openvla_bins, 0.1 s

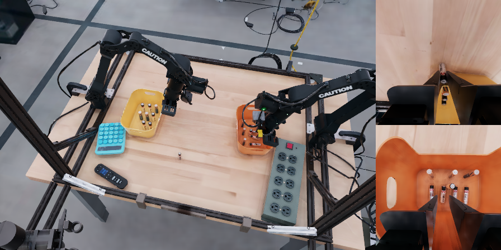R 279 33 1116, -33 50 80, 7 -83 55, 23. L -87 -79 1200, -27 51 82, -11 83 -55, 13. Camera 993, 0 -56 -83

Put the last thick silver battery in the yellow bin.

125 123 120 128 128 128 82 128 128 127 127 128 129 0
